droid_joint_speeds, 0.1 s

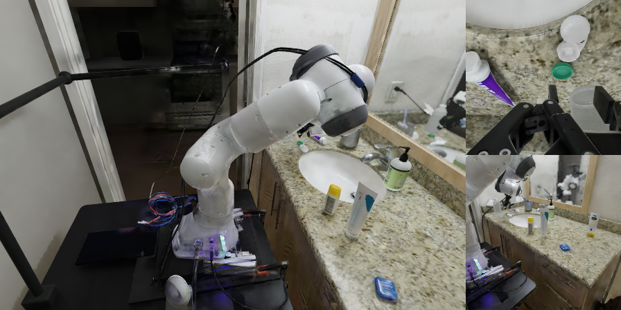R joints -28 51 67 -118 -38 153 -37, 490 446 77, 0 52 -85, -100 -1 0, 44. Camera -47 -583 625, 14 84 -52, 99 -17 0

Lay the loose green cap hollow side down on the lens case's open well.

[0.01, 0.00, -0.02, 0.00, 0.01, 0.01, -0.01, 0.51]
